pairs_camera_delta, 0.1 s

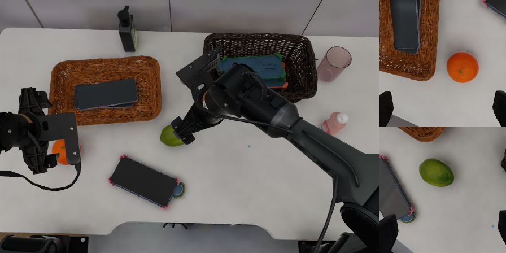R 22 -19 747, -21 18 96, 76 -58 28, 99. L -295 9 731, 0 2 100, 15 99 -2, 99. Camera 907, 1 -35 -94

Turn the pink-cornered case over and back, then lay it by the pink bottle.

R: position x=-29 y=+15 z=+2 rotation rx=-0.5 ry=-0.4 rz=-5.6 grip=+1 | L: position x=-14 y=+2 z=-12 rotation rx=+2.0 ry=-0.9 rz=-3.9 grip=+1
